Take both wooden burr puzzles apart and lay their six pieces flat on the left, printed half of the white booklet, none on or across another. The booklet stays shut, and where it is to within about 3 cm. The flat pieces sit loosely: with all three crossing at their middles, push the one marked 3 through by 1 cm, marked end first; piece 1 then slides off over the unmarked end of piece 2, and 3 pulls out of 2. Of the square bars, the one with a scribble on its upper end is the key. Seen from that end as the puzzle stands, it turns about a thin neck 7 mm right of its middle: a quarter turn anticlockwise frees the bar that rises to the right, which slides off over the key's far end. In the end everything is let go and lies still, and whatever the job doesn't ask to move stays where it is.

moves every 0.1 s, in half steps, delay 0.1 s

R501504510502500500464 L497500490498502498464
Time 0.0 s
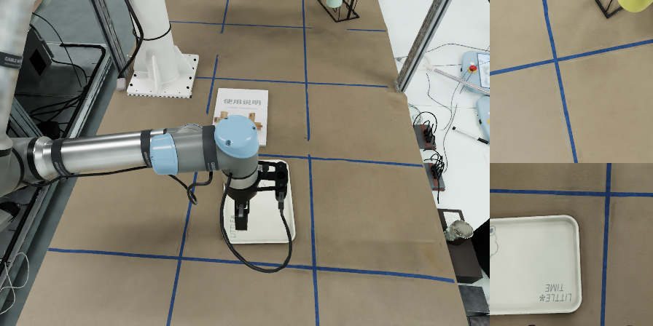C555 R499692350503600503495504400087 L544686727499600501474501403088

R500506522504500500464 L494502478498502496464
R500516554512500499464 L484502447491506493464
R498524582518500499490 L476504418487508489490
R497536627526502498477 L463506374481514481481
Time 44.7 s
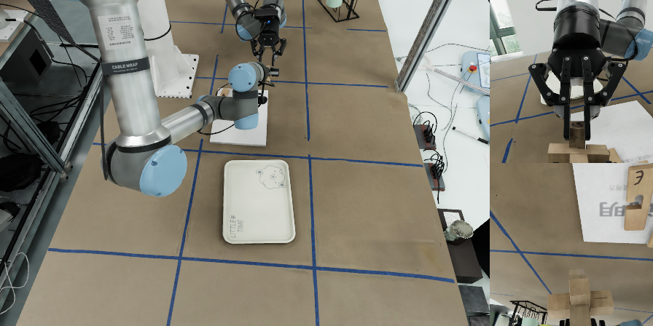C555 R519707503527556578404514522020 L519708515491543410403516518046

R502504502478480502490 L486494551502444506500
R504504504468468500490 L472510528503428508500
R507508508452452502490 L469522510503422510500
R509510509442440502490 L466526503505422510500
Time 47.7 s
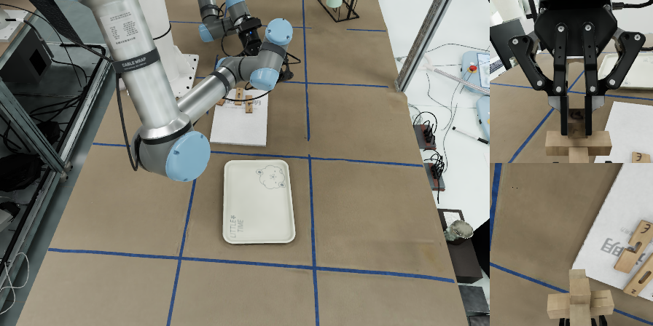C555 R521711505495586550405511472020 L518718510536543417407514467046

L507502489500500498460
L506498494500500500460
L506498496500500500460
L504496498500500500470
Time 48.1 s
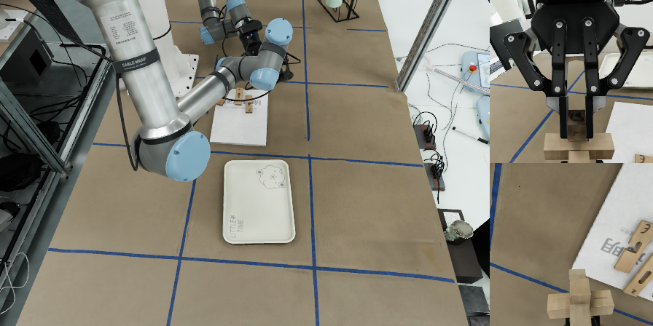C555 R521711505495586550405511472020 L519719509536543417407515467025

L504496498500500500480
L504496498500500500480
L504496498500500500480
L502496498
L502496498
R500500500498494500490 L502496498
R500500500498488502490 L502496498
R498500500494472504490 L502496498
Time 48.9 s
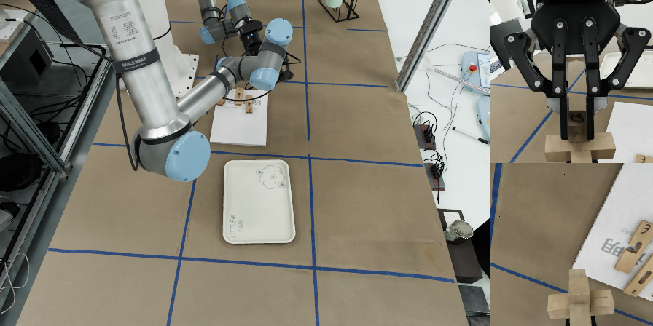C555 R521711505494587550405511471020 L519719509536544417407515467020

R496500500492456507490 L502496498
R494500500488440507490 L502496500
R492500499487426509490 L502496500
R492500499485418511490
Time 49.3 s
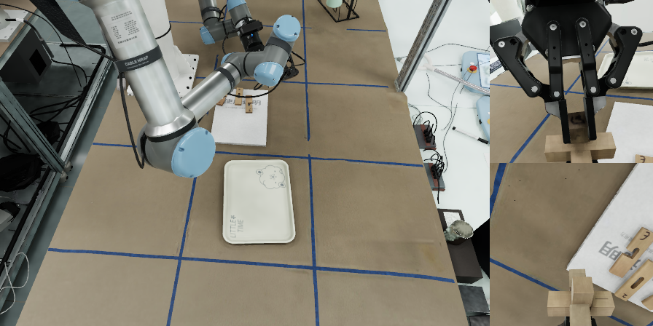C555 R520711505483588544412507452020 L519719509536544417407515467020

R492500499483412511490
R492500497483410513490
R490500497483408513490
R490498495483408513490
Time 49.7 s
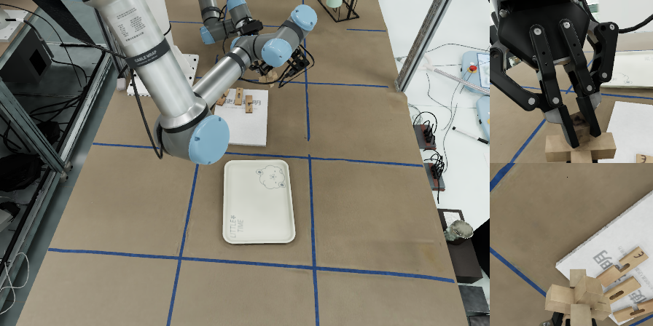C555 R519711505466590528435499424020 L519719509536544418407515467020

R488498495483408513490 L500496498
R487498493483408513490 L500496498
R487498493483406513490 L500496498
R487498493483406513490 L500496498
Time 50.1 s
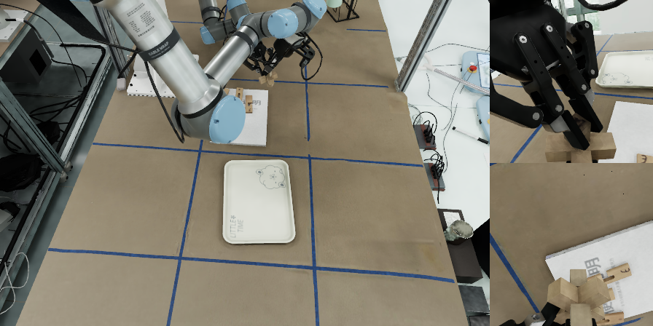C555 R519711504456589509464491407020 L519719509536544418407515467020

R489498493483406513490 L500496498
R489498493483414513490 L500496498
R490498495485420513490
R492498497487438511490
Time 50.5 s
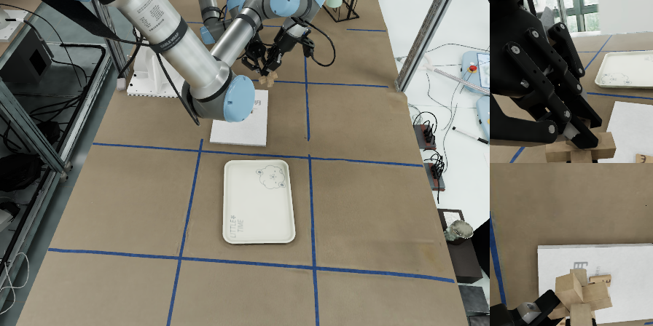C555 R518711503453587485502483401020 L519719509536544418407515467020

R494498498491454509490
R496498500494470506490
R496498502496482504490
R496500502498490502490
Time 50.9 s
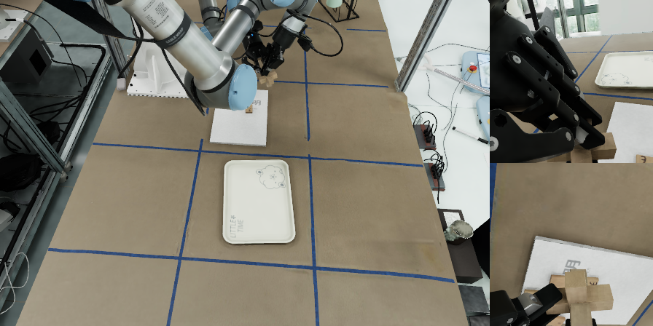C555 R517711503455584470525480405020 L519719509536544417407515467020

hold
hold
hold
hold
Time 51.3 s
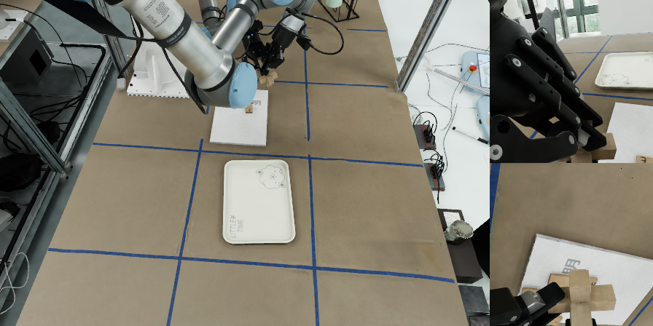C555 R517711503455584469527479406020 L519719509536544417407515467020

hold
R498500500500500500520
R498500500500500500520
R498500500500500500520
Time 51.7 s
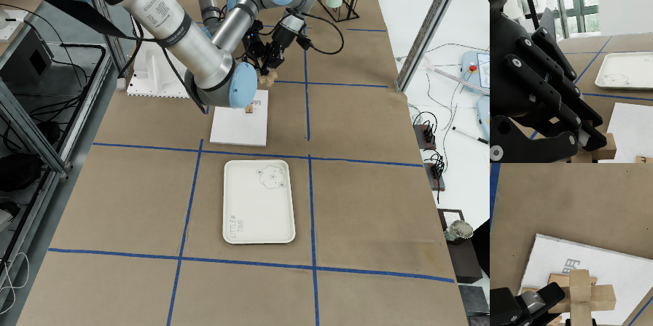C555 R517711503455584469527479406020 L519719509536543417407515467020

R498500500500500500520
R500500500500500500515
hold
hold
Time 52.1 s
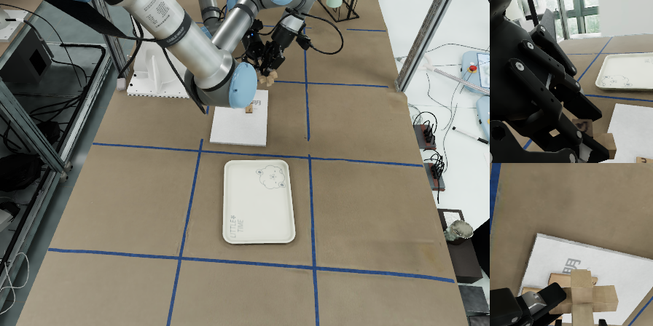C555 R517711503455584469527479406039 L519719509536543417407515467020

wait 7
R500500500502506500500
R500500500504512498500
R500500502506530496500
R500500502510544493500
R502500504513566491500
